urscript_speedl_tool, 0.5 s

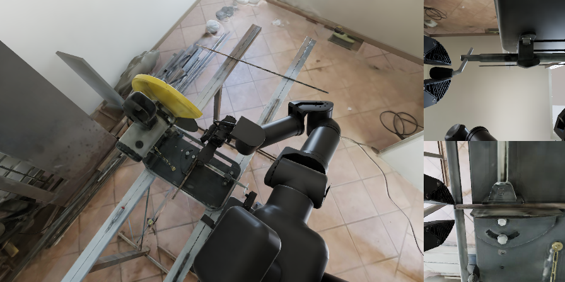R -21 929 356, -27 95 17, -81 -32 48, 21. L 163 916 121, 52 9 85, 5 -100 7, 19. Camera 1025, 0 93 36, 100 0 0

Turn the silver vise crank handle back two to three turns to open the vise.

speedl(in_tool([0.008, -0.002, -0.007, 0.00, 0.00, 0.01]), a=5) # right
rq_move(202) # right
speedl(in_tool([0.000, 0.000, 0.000, 0.00, 0.00, 0.00]), a=5) # left
rq_move(212) # left
